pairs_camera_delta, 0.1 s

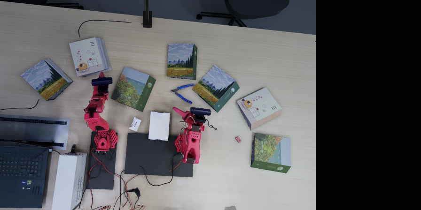R 151 39 923, 3 -32 95, 86 49 14, 115. L -280 -143 934, -15 -77 63, 55 -59 -59, 11. Camera 945, 5 -17 -98

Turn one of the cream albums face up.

L: position x=-4 y=-13 z=-13 rotation rx=-10.3 ry=-12.6 rz=+12.1 grip=-11
